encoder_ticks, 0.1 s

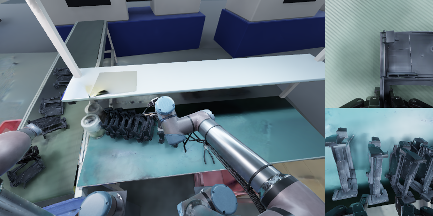R joints 109 -102 122 -135 -95 24, 422 -20 256, 43 5 -90, 8 99 9, 50. L joints 142 -54 92 -123 -96 4, 305 848 12, 3 -12 -99, -75 65 -11, 16. Camera -49 -9 926, 64 -3 -77, -5 -100 0
3288,893,3440,507,968,2321,50,3667,1433,3096,648,961,2094,16

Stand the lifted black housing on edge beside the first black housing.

3290,893,3441,505,967,2322,50,3667,1427,3091,659,961,2095,0
